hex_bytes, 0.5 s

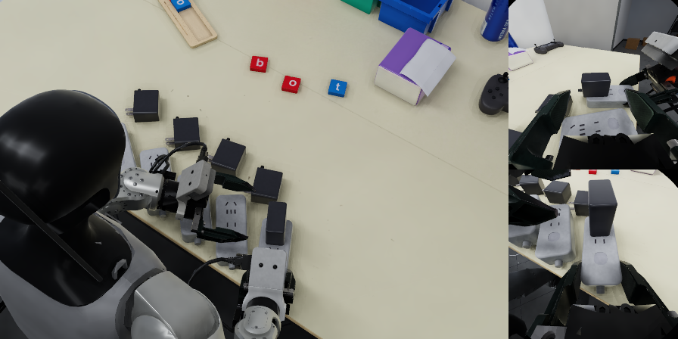R 26 944 382, 13 58 81, 99 -2 -14, 50. L -15 884 458, 97 22 -13, -13 0 -99, 81. Camera 966, 0 85 52, 100 0 0

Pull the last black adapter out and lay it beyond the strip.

8058038078008008008857B17E39EF84A80E7F317C
